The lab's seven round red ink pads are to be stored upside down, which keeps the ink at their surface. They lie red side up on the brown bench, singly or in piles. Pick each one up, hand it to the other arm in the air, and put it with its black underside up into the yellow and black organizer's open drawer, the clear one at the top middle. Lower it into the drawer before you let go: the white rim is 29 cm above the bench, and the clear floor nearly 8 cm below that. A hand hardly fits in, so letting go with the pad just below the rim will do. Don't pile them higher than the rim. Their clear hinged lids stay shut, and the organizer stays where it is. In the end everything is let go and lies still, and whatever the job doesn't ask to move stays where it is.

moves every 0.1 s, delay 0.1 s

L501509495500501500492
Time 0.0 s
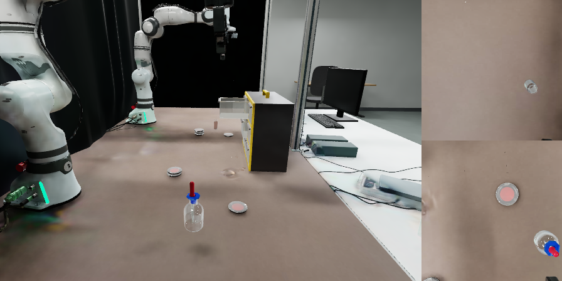C519 R508502423507600503491504401088e385451427 L521505676503600502501502400088e402453690

L502517489500503500492
L504526483500508500493
L504528482500512500500
L504528483500514500500
L504528483500515500500
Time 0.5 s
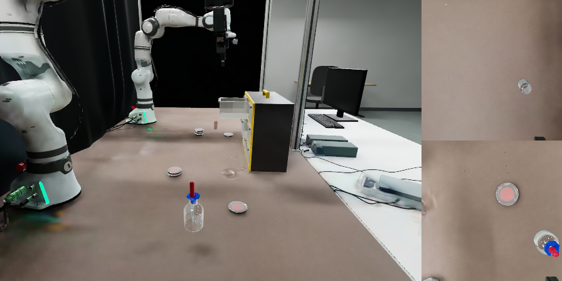C519 R508502423507600503491504401088e385451427 L522515669502600502487502401080e403453689

L504527483500515500500
L504528483500515500500
L504528483500515500500
L504528483500515500500
L505527483500515500500
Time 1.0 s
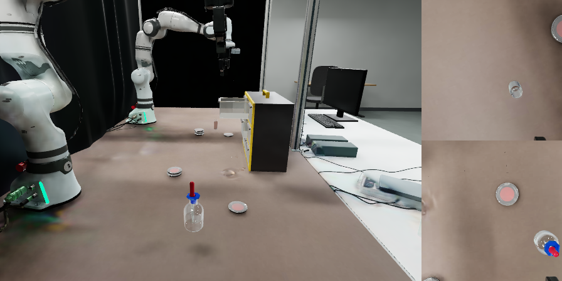C519 R508502423507600503491504401088e385451427 L523530659502600501459502409080e406455688

L504527483500515500500
L504527483500515500500
L504528483500515500500
L505528483500515499500
L505528483500514499500
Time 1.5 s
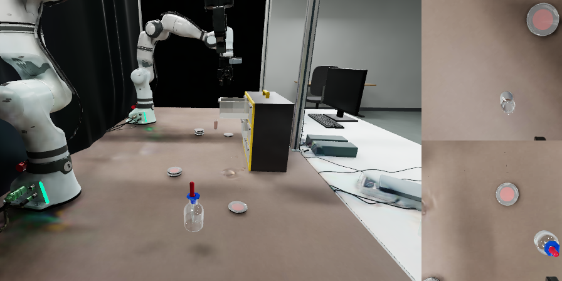C519 R508502423507600503491504401088e385451427 L525545649501600500435501424080e412457686

L504527483501514500500
L504527483501515500500
L505527482500515500500
L505528483500515500500
L505527484500515500500
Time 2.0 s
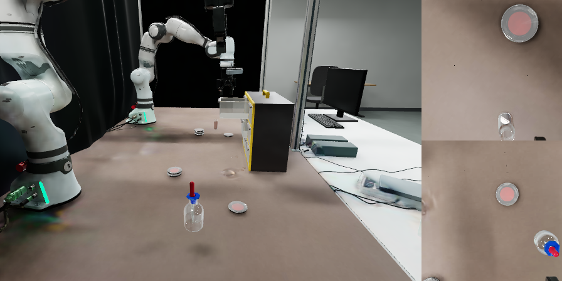C519 R508502423507600503491504401088e385451427 L527560640501600501417501445080e419461683

L505527482500515500500
L505527482500515500500
L505527482500515500500
L505527482500515500500
L506527483500515500500
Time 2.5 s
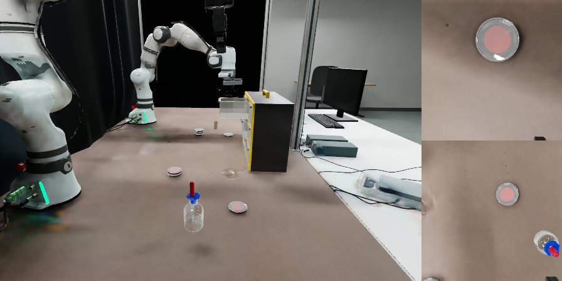C519 R508502423507600503491504401088e385451427 L528575631501600500404501471080e427467680

L506527483500515500500
L506527482500515500500
L505525483500514500500
L504520486500511500500
L504515490500509500500
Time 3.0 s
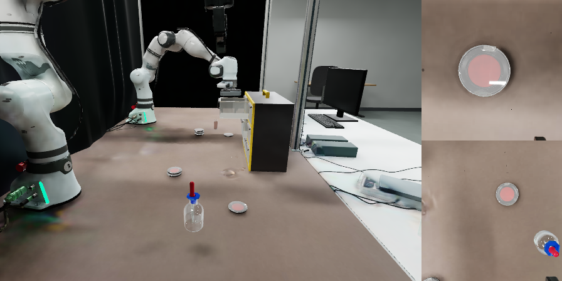C519 R508502423507600503491504401088e385451427 L530590621500600500400500498080e435475677

L504511492500506500500
L503510493500504500500
L502509494500503500500
L502506496
L502505496500502500500
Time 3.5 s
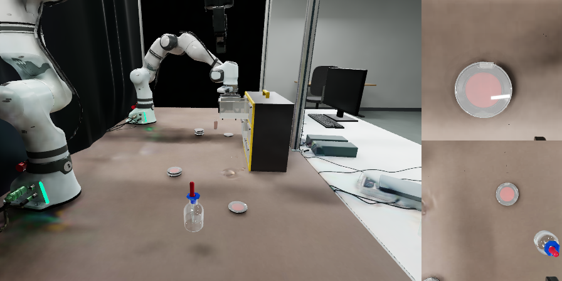C519 R508502423507600503491504401088e385451427 L531596618500600500400500507080e438479675

L502505496
L502506496
L502505497
L502504497
L502502498
